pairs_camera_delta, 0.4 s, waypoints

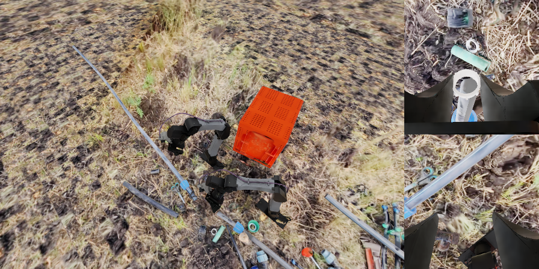R -167 97 1195, -58 52 63, -9 -81 58, 68. L 72 441 1121, -45 78 43, 31 -32 89, 31. Camera 1324, 0 -59 -81

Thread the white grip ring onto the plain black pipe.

R: position x=+0 y=+0 z=+0 grip=+1 | L: position x=+4 y=+5 z=+2 rotation rx=+1.4 ry=-0.3 rz=+0.8 grip=-31
